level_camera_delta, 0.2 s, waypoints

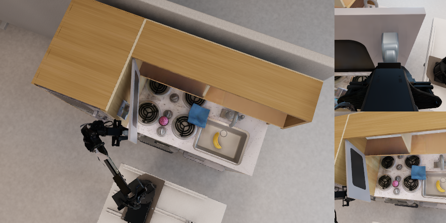R -168 1018 94, 74 67 -3, -4 0 -100, 17. Camera 1433, -1 98 18, 100 1 0

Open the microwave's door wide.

R495502499499501504483
